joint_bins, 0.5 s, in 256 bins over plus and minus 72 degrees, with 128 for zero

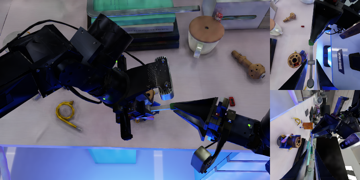R joints 24 52 20 25 -42 -95, 227 -85 197, 43 90 -12, 5 11 99, 18. L joints -43 93 86 -53 21 34, 228 -17 199, 2 -60 -80, -100 -8 4, 18. Camera 6 3 682, 48 1 -88, 0 -100 -1

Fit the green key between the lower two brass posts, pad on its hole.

130 131 128 131 129 129 32 128 128 128 128 128 128 33
